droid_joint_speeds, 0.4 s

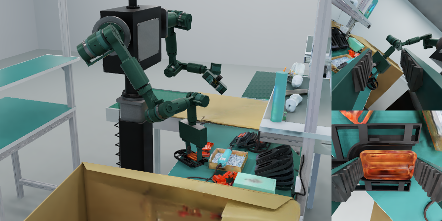R joints -58 86 34 -76 28 86 7, 333 -89 44, 5 8 -100, 87 -50 0, 68. L joints 95 76 -97 -92 -114 68 54, 325 251 297, 24 -96 12, -76 -11 64, 39. Torso joints 84. Base. Camera 854 -1714 891, -36 87 -34, 93 38 0

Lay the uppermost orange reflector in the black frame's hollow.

[-0.04, 0.03, 0.00, 0.14, -0.04, -0.14, -0.05, 0.67, 0.00, 0.00, 0.00, 0.00, 0.00, 0.00, 0.00, 0.51, 0.000, 0.000, 0.000, 0.000]
